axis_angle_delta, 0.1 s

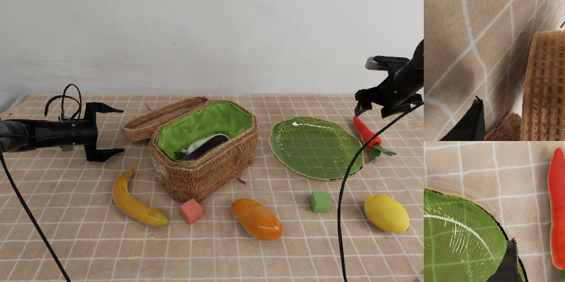R 571 -397 117, 44 -2 -90, -8 -100 -2, 63. L 550 272 63, 63 -61 -47, 57 -4 82, 97. Camera 15 27 516, 74 -1 -67, 0 -100 1

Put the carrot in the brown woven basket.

right position: 0.0 -1.8 -0.6; rotation: -0.34 0.16 0.93 2.7; gripper: 6.4
left gripper: 9.7
